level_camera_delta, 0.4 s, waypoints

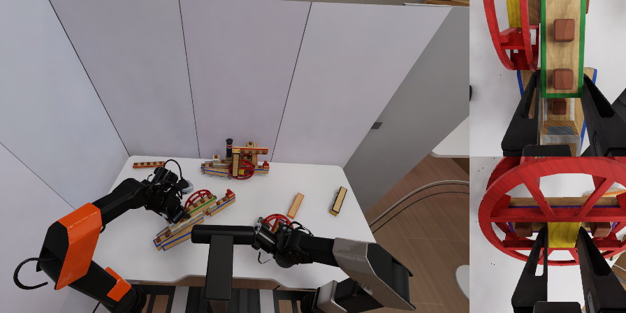R 191 721 302, 16 74 65, 41 -65 64, 24. L -154 669 348, 46 87 17, 61 -17 -77, 31. Camera 808, 3 72 70, 100 -4 0

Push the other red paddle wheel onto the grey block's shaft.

R441494502515496519476 L499502496499501501469
